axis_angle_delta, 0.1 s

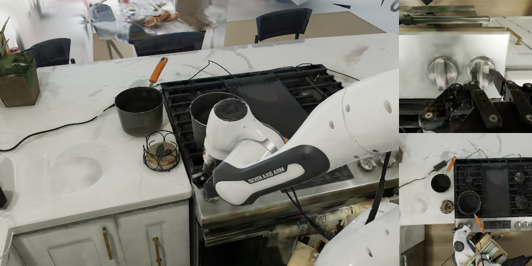R 394 -96 37, 19 -18 -96, 69 72 0, 34. Camera 83 480 757, 41 -66 -62, -85 -53 1

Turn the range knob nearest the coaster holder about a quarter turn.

position: 0.0 0.0 0.0; gripper: 3.0
